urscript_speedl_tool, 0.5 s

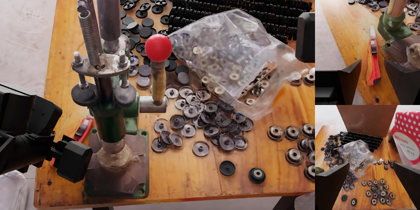R 270 404 399, -4 65 76, 100 1 4, 86. L -185 637 352, 28 77 58, 90 1 -44, 45. Camera 686, 0 83 56, 100 0 0

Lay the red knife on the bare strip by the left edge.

speedl(in_tool([0.000, 0.000, 0.000, 0.00, 0.00, 0.00]), a=5) # right
rq_move(0) # right
speedl(in_tool([-0.006, -0.001, 0.070, 0.02, -0.01, -0.01]), a=5) # left
rq_move(76) # left
